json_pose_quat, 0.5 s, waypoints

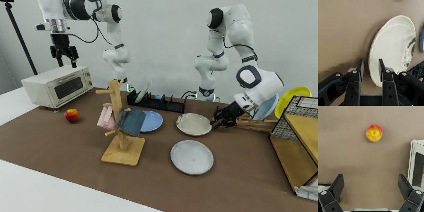R 567 -356 308, 6 2 -100, -6 -100 -3, 88. L 501 433 43, 4 -61 -79, 0 -79 61, 30. Camera 1190 318 529, -83 -23 -51, -27 96 0
{"right": {"position": [0.567, -0.356, 0.308], "rotation": [0.012, -0.999, 0.032, -0.030], "gripper": 0.088}, "left": {"position": [0.501, 0.433, 0.043], "rotation": [0.321, 0.947, 0.007, 0.017], "gripper": 0.030}}

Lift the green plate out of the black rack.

{"left": {"position": [0.460, 0.372, 0.117], "rotation": [0.243, 0.970, 0.003, 0.003]}}
